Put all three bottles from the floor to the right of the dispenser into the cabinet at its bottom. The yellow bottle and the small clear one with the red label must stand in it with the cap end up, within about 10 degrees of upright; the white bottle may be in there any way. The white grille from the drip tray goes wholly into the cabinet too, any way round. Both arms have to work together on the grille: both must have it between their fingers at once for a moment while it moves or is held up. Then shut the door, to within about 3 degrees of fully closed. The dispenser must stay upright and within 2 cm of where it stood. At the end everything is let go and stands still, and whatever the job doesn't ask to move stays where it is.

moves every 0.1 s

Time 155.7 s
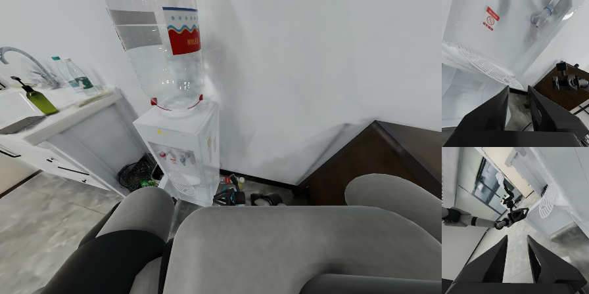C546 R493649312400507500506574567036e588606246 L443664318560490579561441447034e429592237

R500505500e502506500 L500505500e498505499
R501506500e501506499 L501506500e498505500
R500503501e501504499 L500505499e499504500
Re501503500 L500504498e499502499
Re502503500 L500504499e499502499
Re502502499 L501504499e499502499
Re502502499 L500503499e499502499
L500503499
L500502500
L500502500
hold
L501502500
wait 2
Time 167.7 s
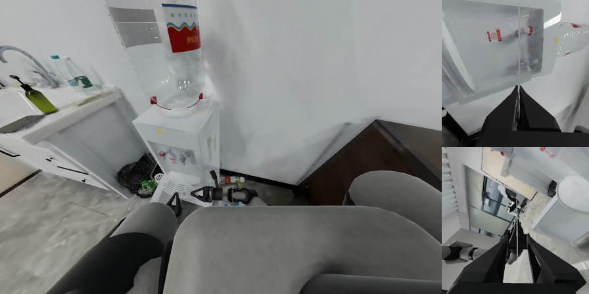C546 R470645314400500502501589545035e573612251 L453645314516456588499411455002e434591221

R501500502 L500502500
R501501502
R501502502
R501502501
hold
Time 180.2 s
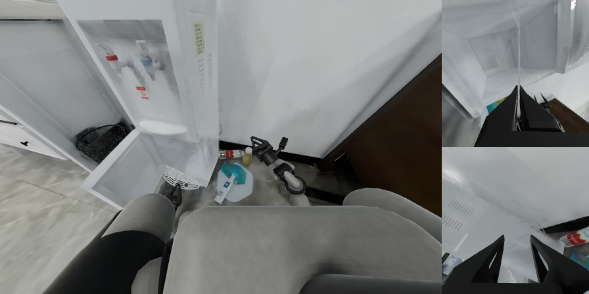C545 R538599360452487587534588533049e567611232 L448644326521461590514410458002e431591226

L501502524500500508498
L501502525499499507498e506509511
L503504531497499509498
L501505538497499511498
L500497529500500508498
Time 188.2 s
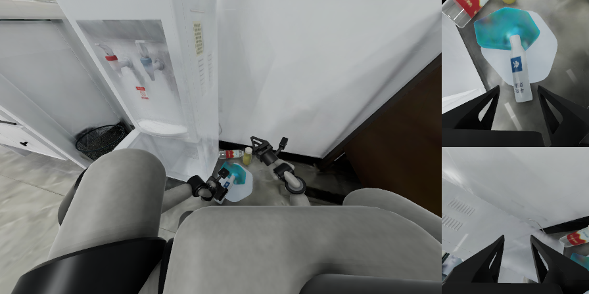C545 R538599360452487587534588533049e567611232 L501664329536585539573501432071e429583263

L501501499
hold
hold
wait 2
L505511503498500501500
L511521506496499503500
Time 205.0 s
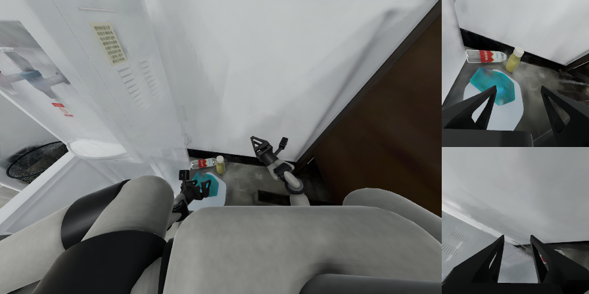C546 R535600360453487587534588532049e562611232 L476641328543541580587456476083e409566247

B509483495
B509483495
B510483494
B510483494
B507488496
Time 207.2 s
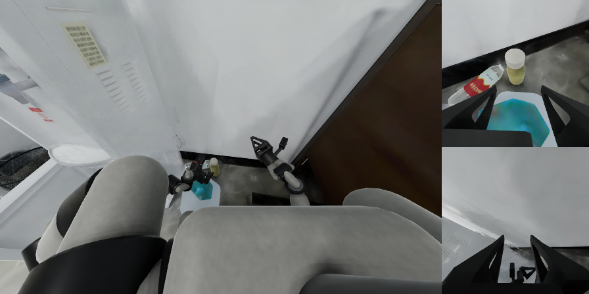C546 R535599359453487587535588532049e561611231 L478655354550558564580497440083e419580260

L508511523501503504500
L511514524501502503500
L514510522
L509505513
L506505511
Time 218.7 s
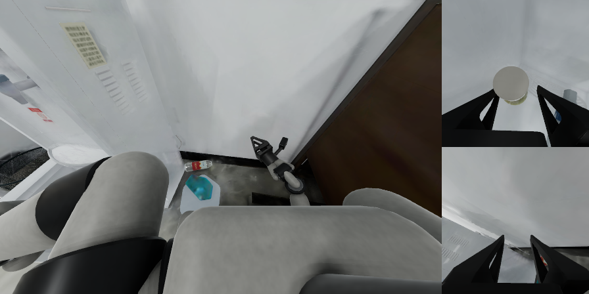C546 R535599359453487587535588532049e561611231 L377648355475557578595499531068e409560260

L510482465500505501500
L513486452497507502500
L521491449494514503500
L526492451493519503500
L530497453492523503500
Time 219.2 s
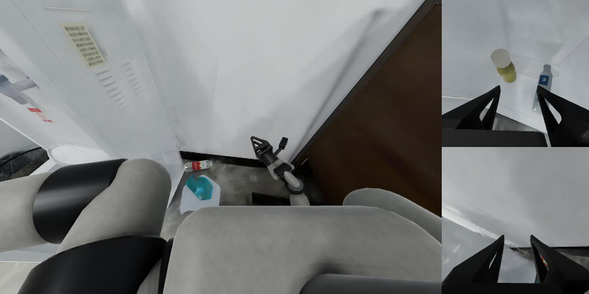C546 R535599359453487587535588532049e561611231 L388641334492561579600504508068e405539256

L532501454492523503500
L533503456492523503500
L534504457492524503500
L536504460493524504500
L537504461493523504500
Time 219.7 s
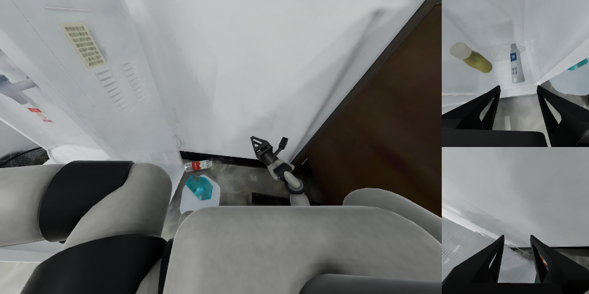C546 R535599359453487587535588532049e561611231 L403640316517569571595508469068e406528256

L541503464494523504500
L541501466496523505500
L545499470498523506500
L548498472499523506500
L551498482500523507500
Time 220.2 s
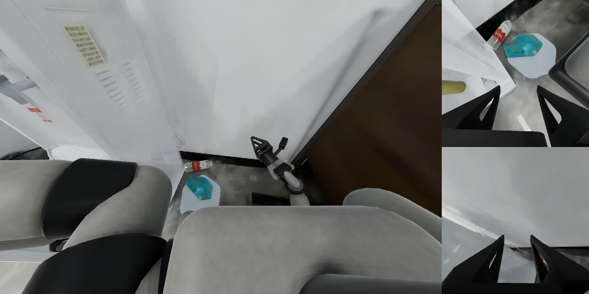C546 R535599359453487587535588532049e561611231 L429638301540575553568515428068e408522257

L552499489501522509500
L550503512502519512500
L545507533502516514500e494517493
L536510550502511514500e491533493
L534513556501507513500
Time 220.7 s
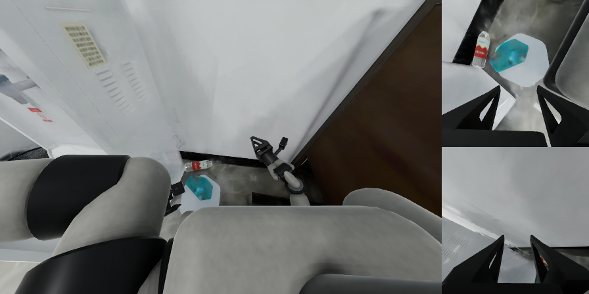C546 R535599359453487587535588532049e561611231 L449642310533585541540527412068e407529256

L528514560501505513500
L525515559500503512500
L521517558499501512500
L518517560499500512500
L516517561499500512500e528560531
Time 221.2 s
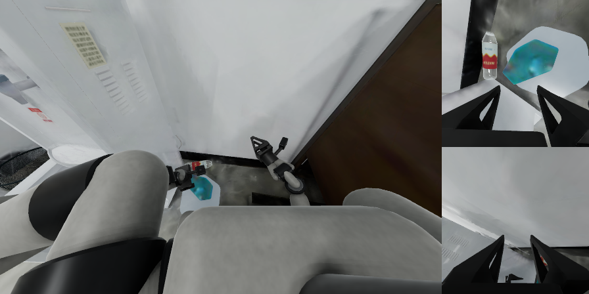C546 R535599359453487587535588532049e561611231 L457651339512592537528533410068e410559262

L518515563500500511500e535547541
L519514563500500512500
L519513564500500512500
L519511555500500510500
L517510547500500509500
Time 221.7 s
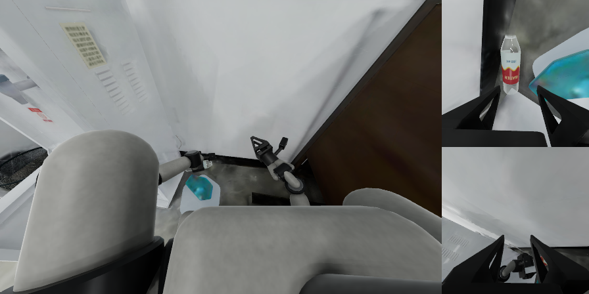C546 R535599359453487587535588532049e561611231 L462659367492593536522537410068e429575282

L514508532500500507500
L510507522500500505500
L509504510
L503503503
L502502500
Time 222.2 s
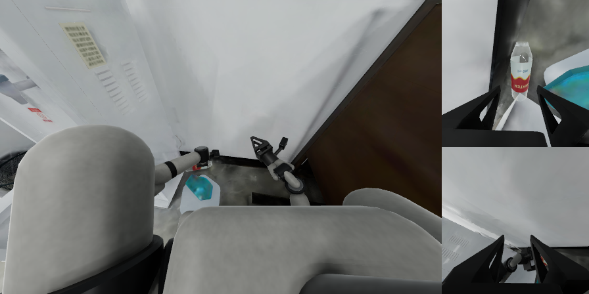C546 R535599359453487587535588532049e561611231 L465660375487592536520538410068e439577289

L502502499
L502501500
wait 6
L502513502499500503500
L504525504498501505500
L506532505498501503500
L507528506
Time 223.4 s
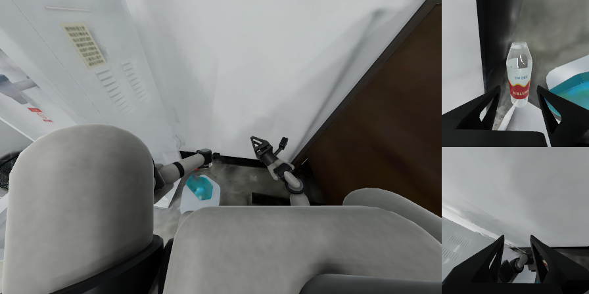C546 R535599359453487587535588532049e561611231 L466669377482592534516537409068e446579292

L503519505
L500516503
L499516504
L499516503
L502511501
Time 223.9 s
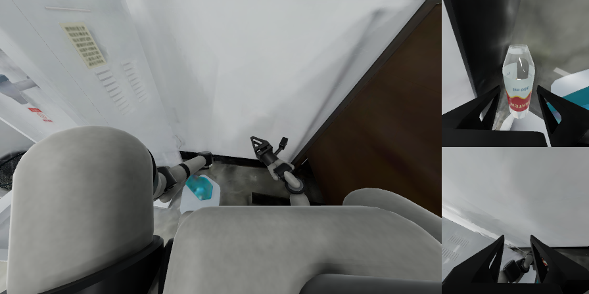C546 R535599359453487587535588532049e561611231 L465675379482592534516537409068e452581294

L502509501
L499509502
L499510501
L500511501
L500510502
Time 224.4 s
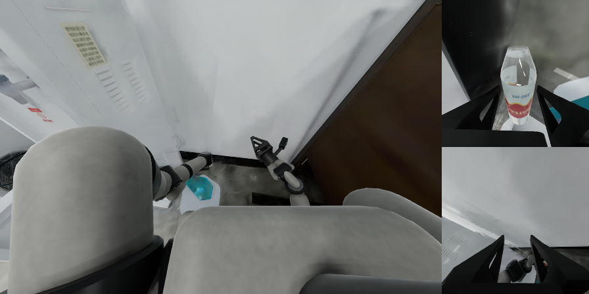C546 R535599359453487587535588532049e561611231 L464678380482592534516537409068e456582295

L500509501
L501507500500499500460
L501505499500499500460
L502503499501499499460
L500503499501499499460
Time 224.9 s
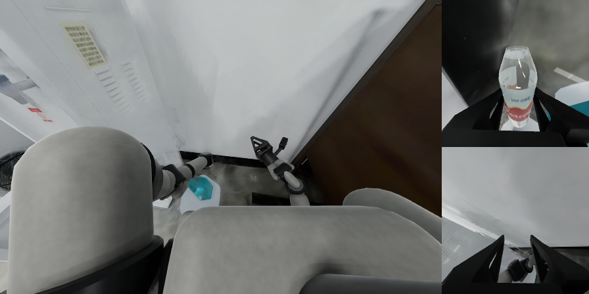C546 R535599359453487587535588532049e561611231 L464680381481592534516537409050e458582296

L501503499500500499460
L500503498500500499460
L500503499
L500503498
L501503498
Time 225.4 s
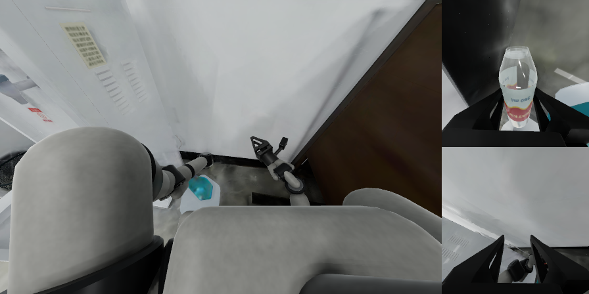C546 R535599359453487587535588532049e561611231 L465680381482592535516538409049e458582296

L500503498
L500503498
L500503498
L500503499
L500502499
hold
hold
L500502499
L500502499
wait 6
L505488495
L509474489500499501490
L508461481501500498490
L503454477503499496490
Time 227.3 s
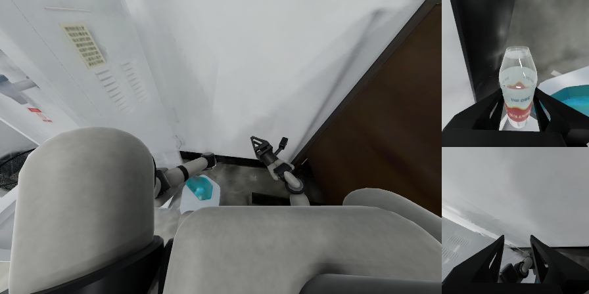C546 R535599359453487587535588532049e561611231 L471670373487593534519536409049e446581289

L492458469504499492490
L488466463505499489490
L484473459505498487490
L483478457504498486490
L484478460505499486490
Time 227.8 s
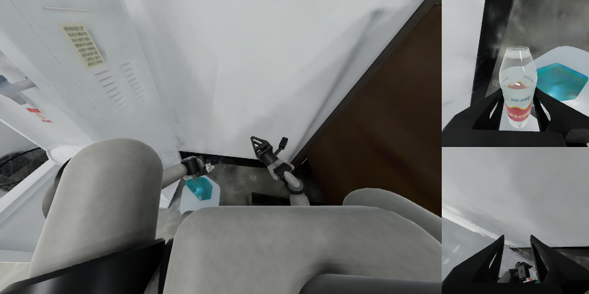C546 R535599359453487587535588532049e561611231 L469654353509591540530536412049e421573271

L486478459506499486490
L486481458505499485490
L486483457504500485490
L485483457504500486490
L486482458505500486490
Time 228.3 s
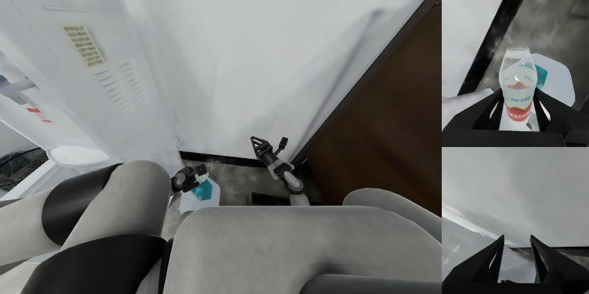C546 R535599359453487587535588532049e561611231 L466644331536580547542532415049e406553256

L486481460505500486490
L486481459505499487490
L490484462503500488490
L491486469503500489490
L492489481504500492490
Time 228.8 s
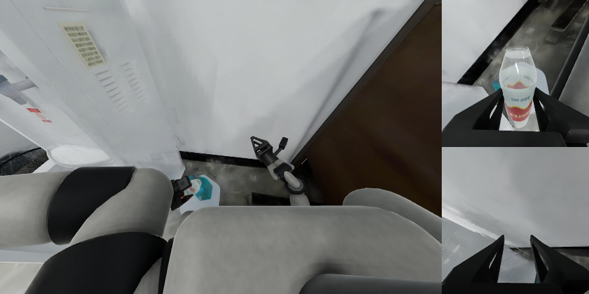C546 R535599359453487587535588532049e561611231 L462636313554566552550525417049e405532257

L493494485502500496490e502493494
L497496495e501497493
L500494508504502500490
L502492514505502500490
L502496506503502500490
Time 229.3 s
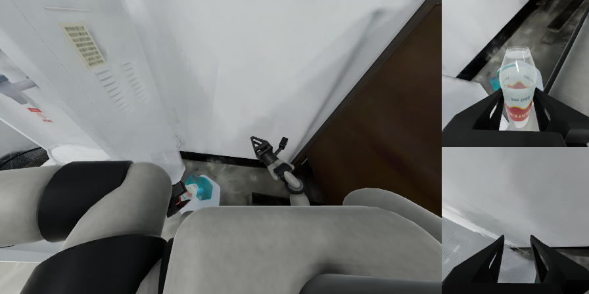C546 R535599359453487587535588532049e561611231 L460636308555565553551523417049e406530255

L501497505
L501497505
L500498505
L500499503
hold
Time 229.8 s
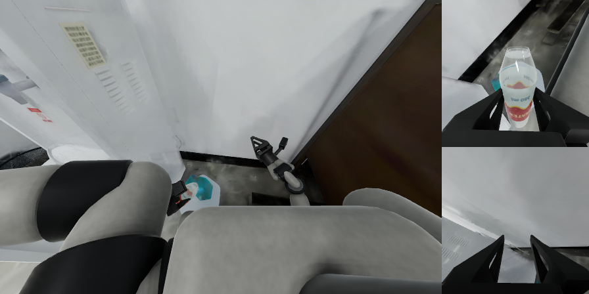C546 R535599359453487587535588532049e561611232 L460635310556564553550525417049e405530255

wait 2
B500504505
B499509511
B498514515
B498517515
B498519517
B497519517
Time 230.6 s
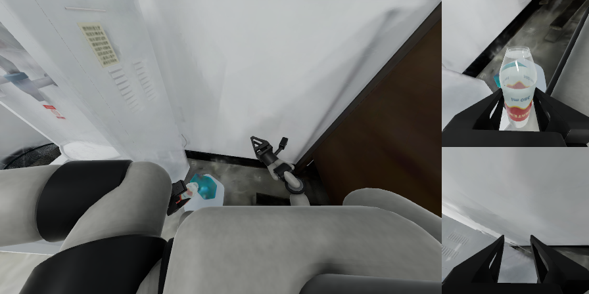C546 R534599358453487587535588532049e561611231 L460635308556564554551525418049e406530253

B497519517
B497519517
B497519517
B497519517
B497519517
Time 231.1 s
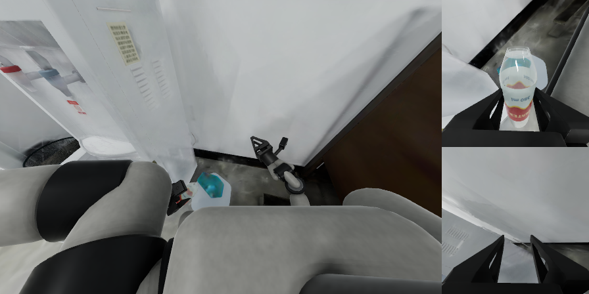C545 R538598361453487587535588532049e565609233 L464633311556564554551525418049e410528256

B497519517
B497519517
B497520517
B497520517
B497520517
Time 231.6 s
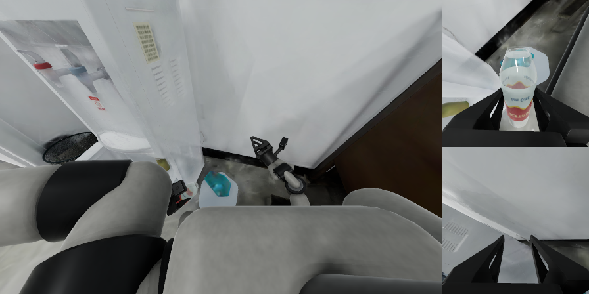C546 R535600358453487587535588532049e562612230 L461635308555564554551525418049e407530253

B497519517
B498519516
B498519516
B498519516
B497519517
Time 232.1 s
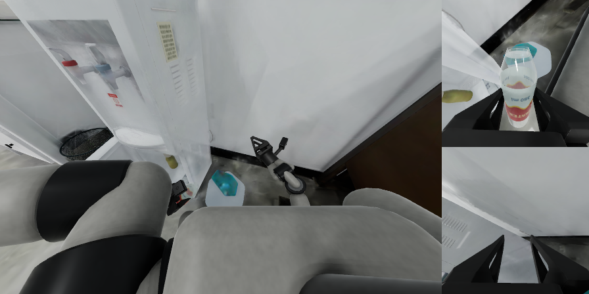C546 R533600355453487587534588532049e560612228 L459635305555564554551525418049e405530250

B497519517
B497519517
B497519517
B497520517
B497520517
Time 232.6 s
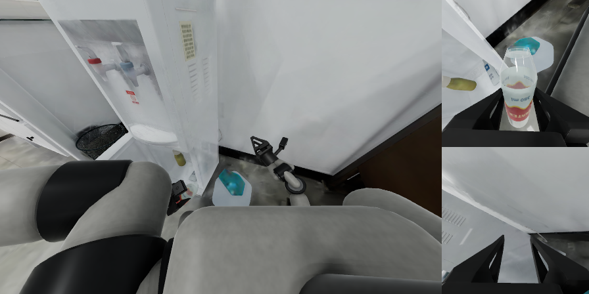C546 R536599358453487587535588532049e563610230 L462634308555564554551525418049e408529253

B497520517
B497519517
B498519517
B498519517
B498514511
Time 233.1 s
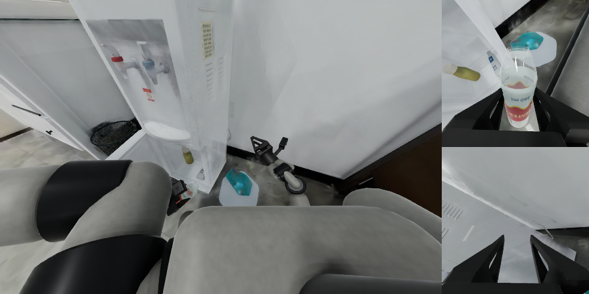C546 R535599359453487587534588532049e562611231 L461634309555564554551525418049e407529254

B499510506
B499505502
hold
hold
hold
L496501509502496497490
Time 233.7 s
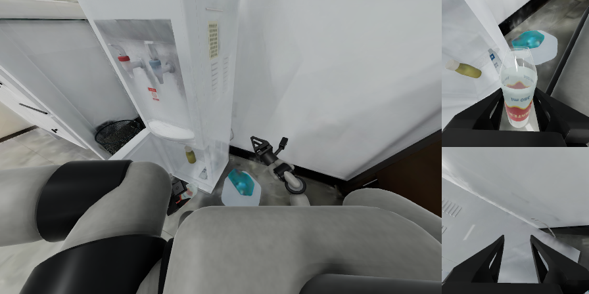C546 R536599359452487587534588533049e564611232 L462634309555563554552525418049e408530253

L492501519503493493490
L488500530506489489490
L488499535507487487490
L488501535507486486490
L488501534507486485490
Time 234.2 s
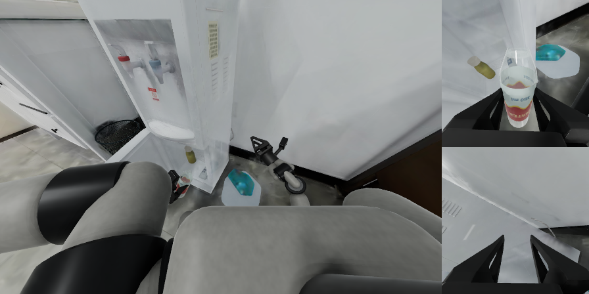C546 R536599359452487587534588533049e564611232 L455633324553545571571522433049e408540253

L488501534507487485490
L488502534507487485490
L494502521504492491490
L495502520503492491490
L492501528505490489490
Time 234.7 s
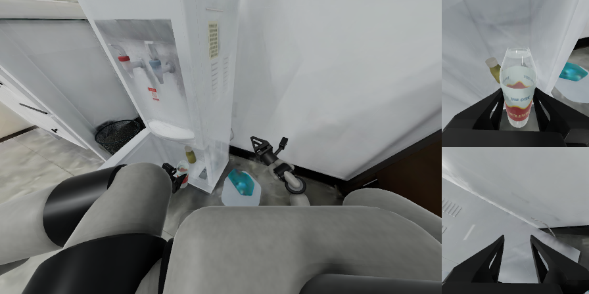C546 R536599359452487587534588533049e564611232 L451633336548530583584514447049e408552252

L493501525505492491490
L497502524504493491490
L496503530504491490490
L495501533505491490490
L504503531503495493490
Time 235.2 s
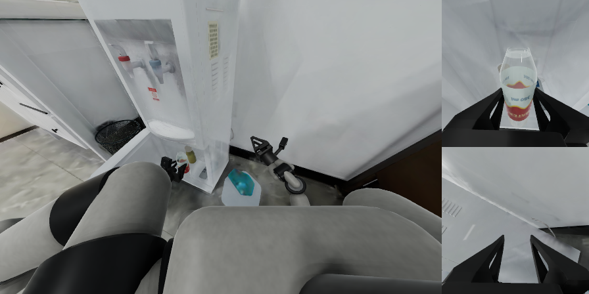C546 R536599359452487587534588533049e564611232 L447634352538516591592503461049e413567252

L507505532501496496490
L507501533502497497490
L507503526502499497490
L506510518
L506512513
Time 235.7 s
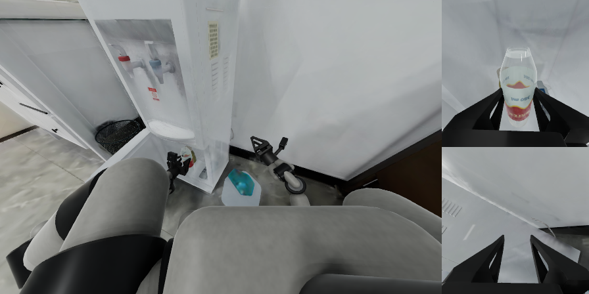C546 R536599359452487587534588533049e564611232 L450637363535513593593500464049e419577256

L505508511
L502505509
L501506506
L500507503
L500507502
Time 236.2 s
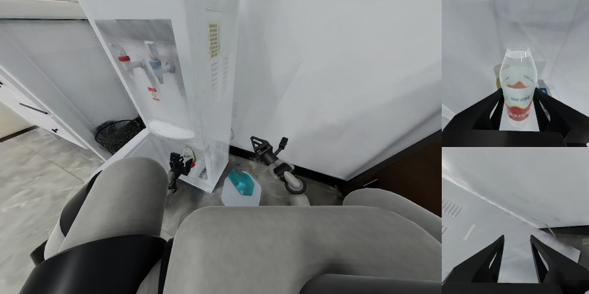C546 R536599359452487587534588533049e564611232 L451641366536513593593500464049e422582257

L500507502
L501508502
L501505502
L500502501501500500522
L499501500500500500522
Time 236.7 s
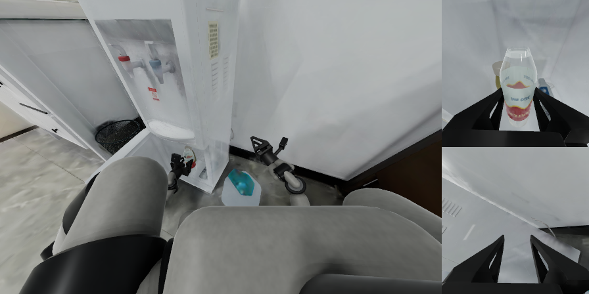C546 R536599359452487587534588533049e564611232 L451644366536513593593500464050e424584258

L499500501500499500520
hold
hold
hold
hold
hold
